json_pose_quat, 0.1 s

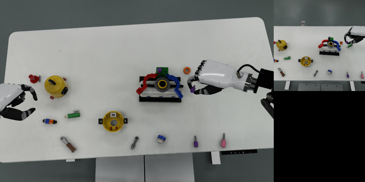R 396 -154 206, -36 60 -71, 65 71 26, 13, tips -41 131 185, -46 166 205, -49 122 151, -69 128 142, -89 134 133. L 349 346 220, -1 -65 -76, 99 -12 9, 23, tips 37 99 198, 41 158 210, 44 111 155, 65 115 148, 87 119 142. Camera 158 27 959, 30 0 -95, 0 -100 0
{"right": {"position": [0.396, -0.154, 0.206], "rotation": [0.289, -0.290, -0.879, -0.246], "gripper": 0.013, "thumb": [-0.041, 0.131, 0.185], "index": [-0.046, 0.166, 0.205], "middle": [-0.049, 0.122, 0.151], "ring": [-0.069, 0.128, 0.142], "little": [-0.089, 0.134, 0.133]}, "left": {"position": [0.349, 0.346, 0.220], "rotation": [0.260, 0.711, 0.611, -0.230], "gripper": 0.023, "thumb": [0.037, 0.099, 0.198], "index": [0.041, 0.158, 0.210], "middle": [0.044, 0.111, 0.155], "ring": [0.065, 0.115, 0.148], "little": [0.087, 0.119, 0.142]}}

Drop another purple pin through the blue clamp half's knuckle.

{"right": {"position": [0.405, -0.147, 0.201], "rotation": [0.315, -0.320, -0.851, -0.272], "gripper": 0.000, "thumb": [-0.041, 0.131, 0.186], "index": [-0.046, 0.166, 0.204]}, "left": {"gripper": 0.025}}
